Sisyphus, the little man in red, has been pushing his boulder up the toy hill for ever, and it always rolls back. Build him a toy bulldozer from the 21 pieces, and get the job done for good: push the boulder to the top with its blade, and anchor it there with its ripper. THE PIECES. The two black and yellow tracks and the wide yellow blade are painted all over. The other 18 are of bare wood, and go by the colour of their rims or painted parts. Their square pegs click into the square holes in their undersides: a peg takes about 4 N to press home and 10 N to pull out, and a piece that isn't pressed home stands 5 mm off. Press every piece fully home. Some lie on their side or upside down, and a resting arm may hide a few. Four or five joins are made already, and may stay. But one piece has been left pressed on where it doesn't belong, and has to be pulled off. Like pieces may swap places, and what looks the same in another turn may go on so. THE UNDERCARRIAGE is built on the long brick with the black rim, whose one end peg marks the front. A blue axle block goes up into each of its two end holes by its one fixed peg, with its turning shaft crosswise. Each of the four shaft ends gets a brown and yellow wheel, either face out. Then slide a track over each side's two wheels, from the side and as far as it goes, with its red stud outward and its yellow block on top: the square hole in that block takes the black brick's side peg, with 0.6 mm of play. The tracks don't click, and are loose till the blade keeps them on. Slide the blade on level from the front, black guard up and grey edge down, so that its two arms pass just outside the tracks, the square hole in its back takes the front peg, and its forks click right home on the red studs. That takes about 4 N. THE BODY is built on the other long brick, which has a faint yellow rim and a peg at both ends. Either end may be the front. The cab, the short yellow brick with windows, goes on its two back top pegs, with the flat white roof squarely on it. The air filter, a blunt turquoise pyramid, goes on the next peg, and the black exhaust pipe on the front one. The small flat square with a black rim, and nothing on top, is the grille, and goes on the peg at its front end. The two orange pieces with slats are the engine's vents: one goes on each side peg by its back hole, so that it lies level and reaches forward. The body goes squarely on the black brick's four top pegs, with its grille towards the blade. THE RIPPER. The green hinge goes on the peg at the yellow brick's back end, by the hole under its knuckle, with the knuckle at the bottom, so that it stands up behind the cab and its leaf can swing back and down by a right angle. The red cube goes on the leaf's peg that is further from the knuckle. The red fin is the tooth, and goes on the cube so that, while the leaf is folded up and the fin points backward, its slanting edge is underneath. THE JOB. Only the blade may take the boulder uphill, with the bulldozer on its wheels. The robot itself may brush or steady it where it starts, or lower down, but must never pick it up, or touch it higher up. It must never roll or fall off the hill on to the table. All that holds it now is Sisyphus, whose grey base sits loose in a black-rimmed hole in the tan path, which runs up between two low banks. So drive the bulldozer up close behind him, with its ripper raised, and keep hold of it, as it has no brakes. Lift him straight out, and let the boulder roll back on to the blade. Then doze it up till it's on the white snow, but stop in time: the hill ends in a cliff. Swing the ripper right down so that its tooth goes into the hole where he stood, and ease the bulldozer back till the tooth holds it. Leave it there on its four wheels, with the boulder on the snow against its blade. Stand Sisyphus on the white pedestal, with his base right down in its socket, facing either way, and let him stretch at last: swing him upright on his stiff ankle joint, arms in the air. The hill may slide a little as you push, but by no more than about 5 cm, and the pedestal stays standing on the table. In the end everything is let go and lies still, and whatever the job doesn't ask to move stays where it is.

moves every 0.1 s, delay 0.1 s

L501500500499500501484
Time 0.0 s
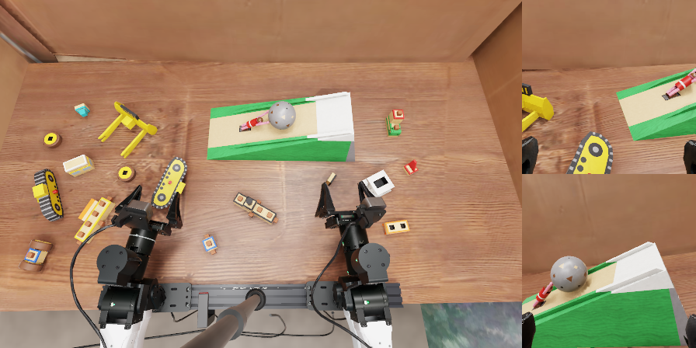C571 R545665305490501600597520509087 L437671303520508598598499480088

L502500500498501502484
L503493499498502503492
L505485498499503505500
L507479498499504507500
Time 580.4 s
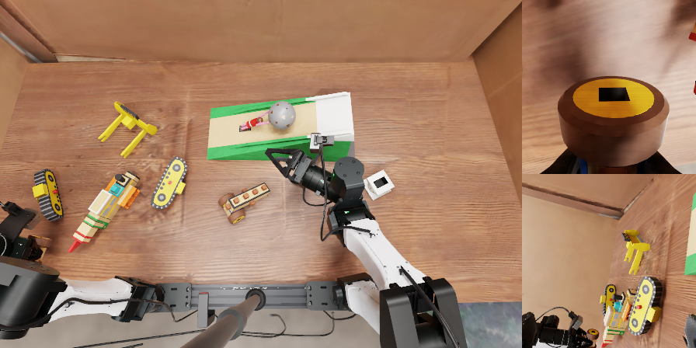C571 R503662321417514554527595517086 L356691268505600500597495477031

R490481506518505486500 L521455520510495503490
R491481505517505487500 L522458520509495503490
R492481504517504486500 L520466529510494501490
R493482504517504486500 L520474538511493498490
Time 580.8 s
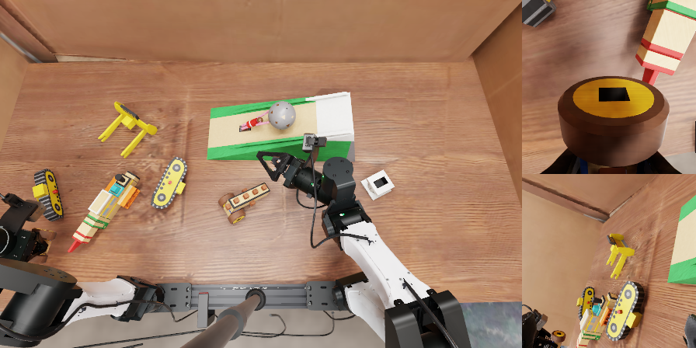C571 R500663320421522558541588524086 L364683272507600503598494480031

R493481504517504487500 L519480539511492496490
R494481503516503486500 L520482540510491494490
R494481502516503486500 L522484542509490492490
R495480502516502487500 L521486541508490491490
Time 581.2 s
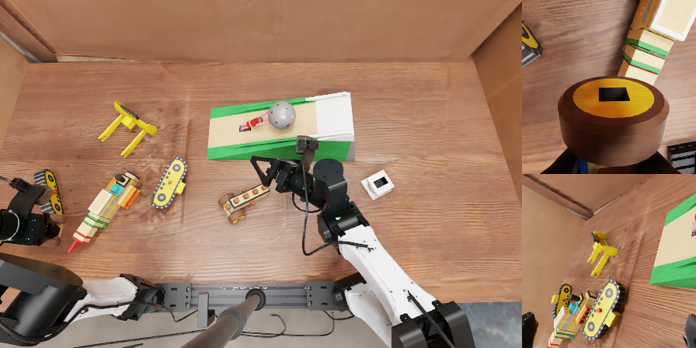C571 R498665319426529560555578529086 L372680282513599509598489485031

R493482504515502486500 L524489541507490489490
R491485507514501485500 L527489540506490488490
R490485509514501487500 L526488538505490489490
R489488511514501486500 L528486537505490488490
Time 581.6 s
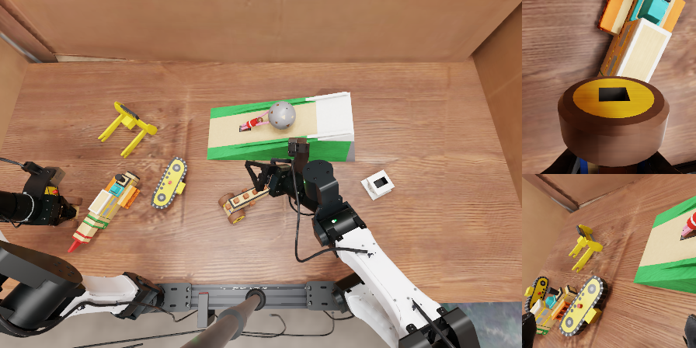C571 R496665318431535563566566535086 L380680292523597512597478491031

R488495511511501485500 L531485537504489488490
R488496511510500485500 L530485535504490488490
R488494511511500485500 L533484534502490487490
R487492510512499485500 L535484533501490486490
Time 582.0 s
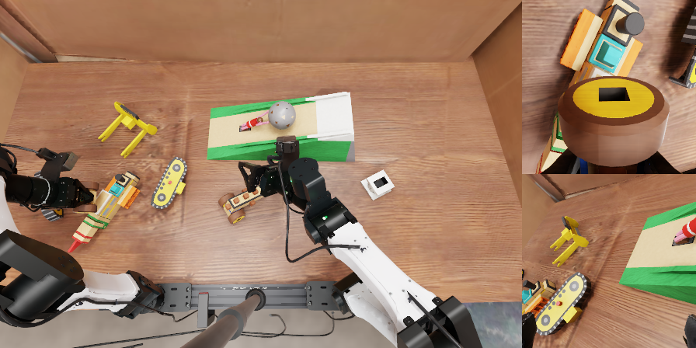C571 R493668320436542564575553540086 L390680301533594513595467499031

R487492509512499486500 L534484531501491487490
R487491509512499486500 L536484530500490487490
R487491508512499485500 L538483528499490486490
R488490508511499486500 L537483526498491486490
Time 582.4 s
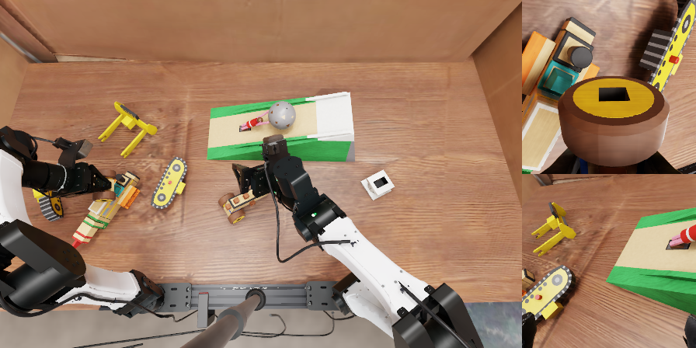C571 R489671321441548565581538545086 L401679308543590512590457506031

R488490507511499486500 L539482525497491486490
R488490507512499486500 L541482525496491485490
R487489506511498487500 L539481522496491486490
R488490506511498486500 L540481520495491486490
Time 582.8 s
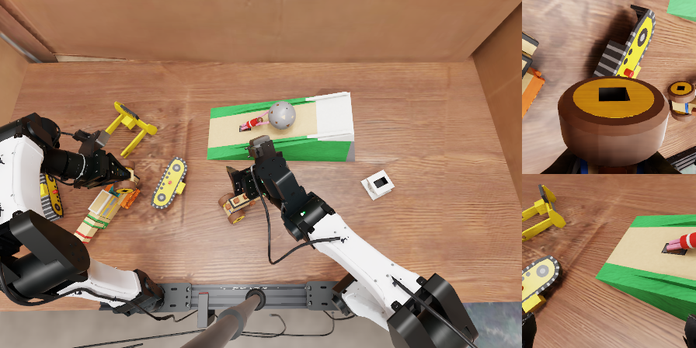C571 R486672321447552567584521549086 L414678313553585508583447515031

R487489505511498485500 L542481519493491486490
R487489505511498487500 L539481517494492487490
R487488505512498487500 L541481516492492487490
R487489504512497486500 L543480514491492486490
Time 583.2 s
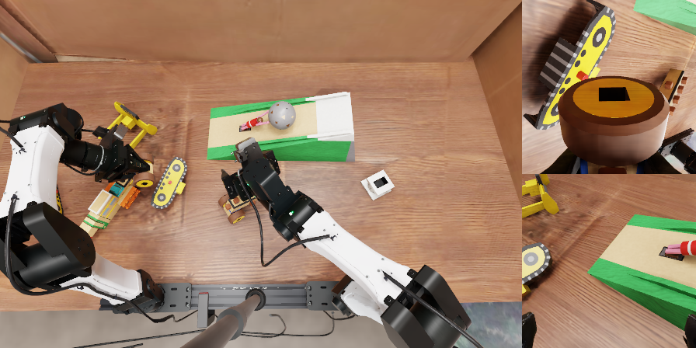C571 R483673321453556569584505553086 L426676317561579503576440526031

R488489503510498487500 L539480513492493488490
R488488503510497486500 L540480511490493487490
R487488503511497486500 L542480511489493487490
R487487503511497488500 L537481510491494489490
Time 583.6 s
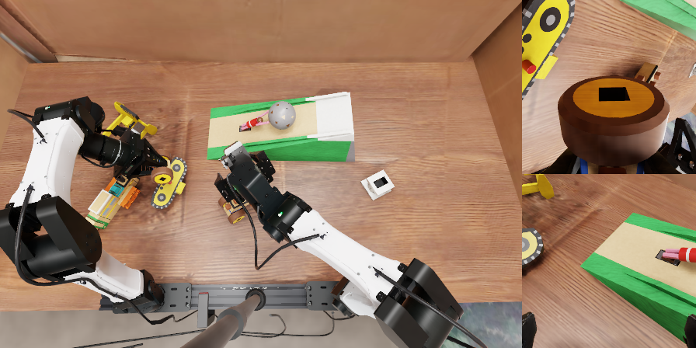C571 R481674320459558570581488557086 L438674318568573497569438537031

R488488502511497488500 L536489515491494490490
R488488501511497486500 L535496522491494490490
R488487501510497488500 L533499523492495491490
R487487501510497488500 L532504525493495492490
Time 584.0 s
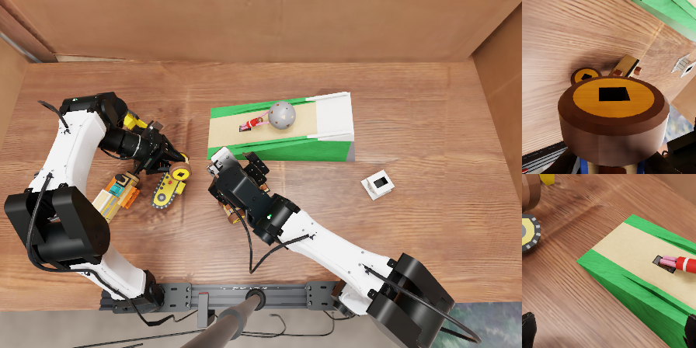C571 R478675319464559572576473560086 L449675321573567490563439547031

R487487500510497487500 L530506527495496493490
R487487500510497488500 L528507526495496493490
R487486500511497488500 L529509523494497493490
R488486500510498488500 L528508522495497493490
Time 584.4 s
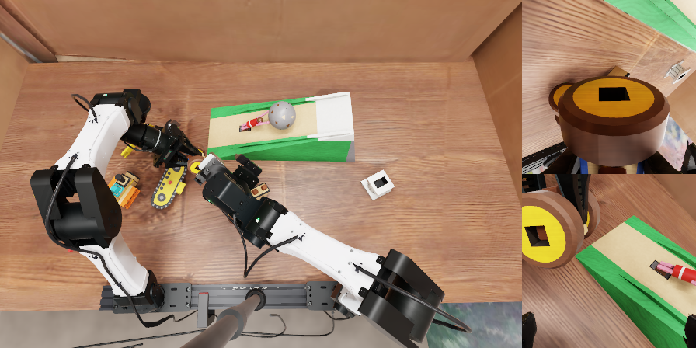C571 R475675318470560574568459561086 L457683327576564486560441554031

R489486501509498491500 L524503519497498494490
R489489505508499493500 L522500516498498494490
R489491509507499494500 L520498516499498494490
R488492509506499496500 L518496515500498494490
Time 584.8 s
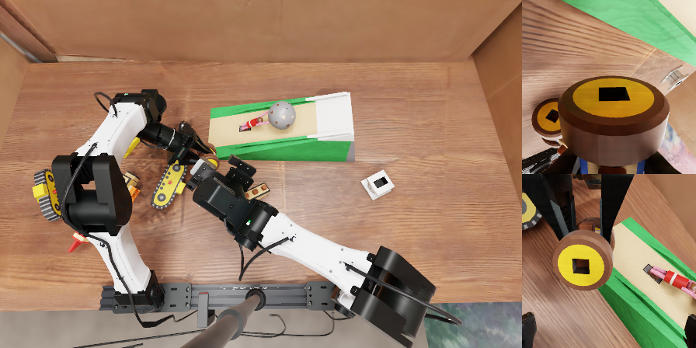C571 R474676317474559577560448560086 L464689330577562483559443558031

R489493509506499498500 L516496512500498495490
R489492510505499500500 L514494512500498495490
R490490509504500501500 L512492510500499495490
R493492506503500501500 L509491508501499495490
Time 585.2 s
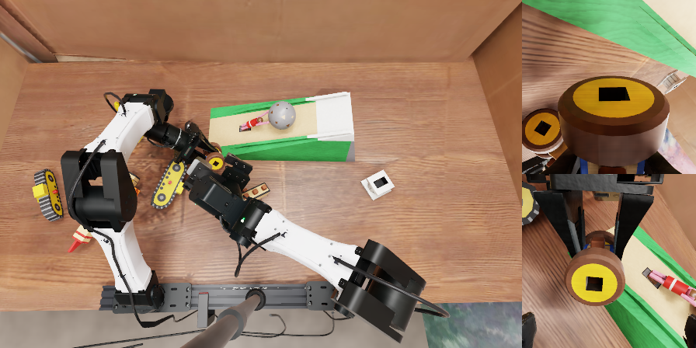C571 R472678319476559577557444560086 L467692332578560482557444560031

R494492504503500501500 L508490508502499496490
R496494503 L507489506502499496490
R498496502502501500500 L507490505501500496490
R500500501 L507490504501500496490
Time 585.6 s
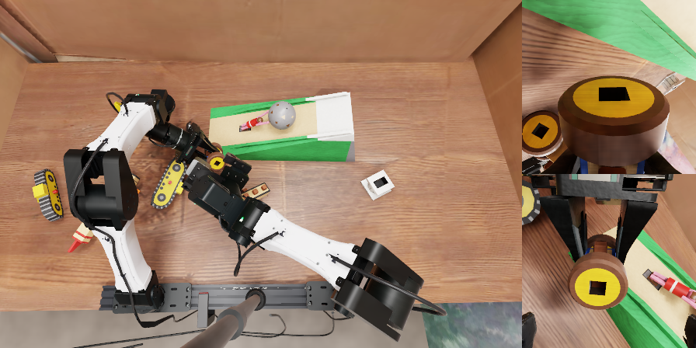C571 R472678319476558577556443560086 L467692332578560482557445561031

L507490505502500496490
L507490505502500496490
L507490505502500496490
L507490505502500496490
L507490505502500496490
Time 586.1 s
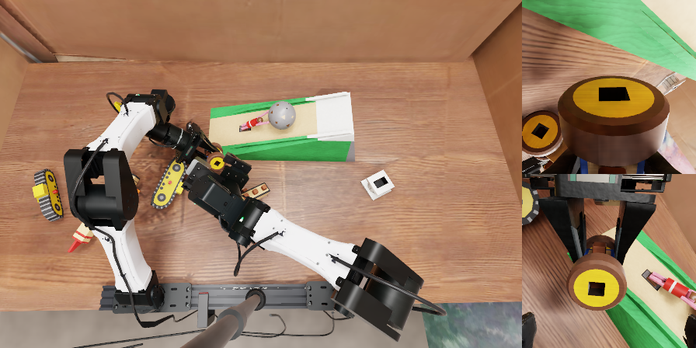C571 R472678320476558578556443560086 L467692332578560482557445561031

L505491505502500496490
L503493505502500497490
L501496503
L501497502
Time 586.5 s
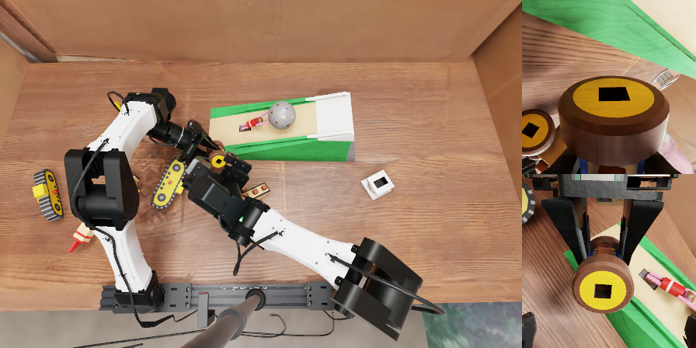C571 R472678320477557579557442559086 L469690333580558482555442560031

L500498502
L500498502
L500498502
L500498502
L500498502
hold
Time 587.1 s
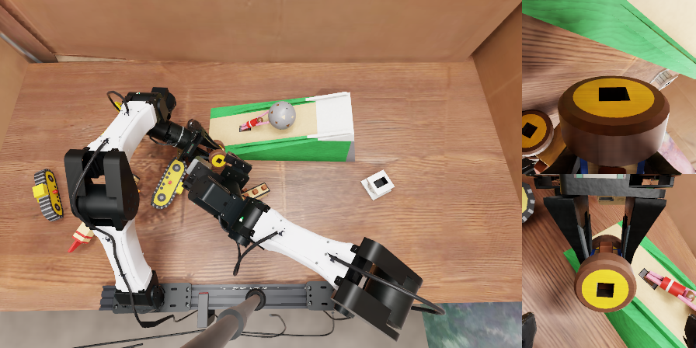C571 R472678320477557579557442559086 L469690333580557483555442560031

hold
hold
hold
hold
hold
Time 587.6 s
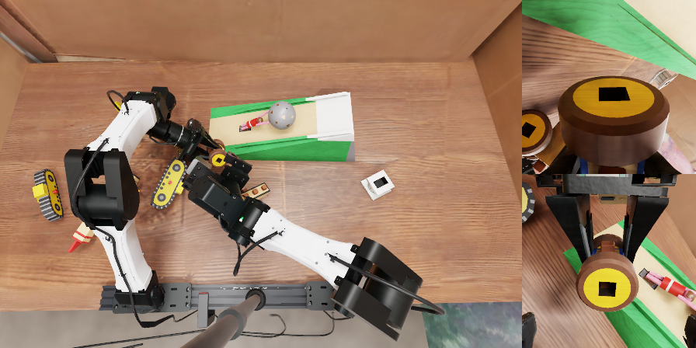C571 R472678320477557579556442559086 L469690333580557483555442560031

R498502502
R497504504
R497506507500499500500
R497507509
R497509513500498501500
